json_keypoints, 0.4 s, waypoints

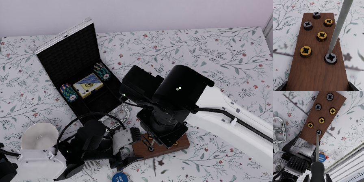R 238 -61 207, 6 9 -99, -75 -65 -11, 23. L 258 -8 36, 18 -85 -49, -98 -21 0, 72. Camera 17 -18 811, 50 1 -87, -3 -100 -2
{"right": {"points": [230.6, -72.5, 325.8, 254.3, -47.5, 208.9, 222.4, -75.3, 204.2]}, "left": {"points": [235.8, 94.3, 94.9, 212.9, -17.5, 35.7, 302.7, 2.0, 35.6]}}

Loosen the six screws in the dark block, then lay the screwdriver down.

{"right": {"points": [228.7, -71.9, 325.7, 244.1, -53.7, 207.7, 228.9, -66.5, 205.4]}, "left": {"points": [235.9, 94.3, 94.9, 232.7, -13.2, 35.7, 282.9, -2.4, 35.7]}}
